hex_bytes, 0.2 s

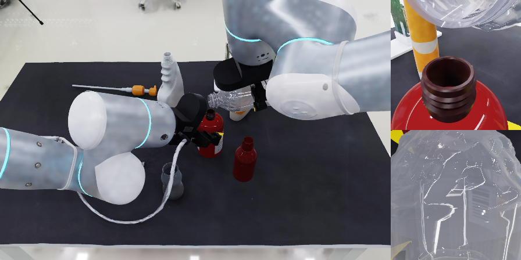R 134 510 571, 15 94 30, -25 -26 93, 73. L 25 602 539, 61 62 50, 63 0 -77, 65. Camera 689, -2 75 67, 100 2 0

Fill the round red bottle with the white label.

7FD8027FC800800800A0F800800800800800800B70
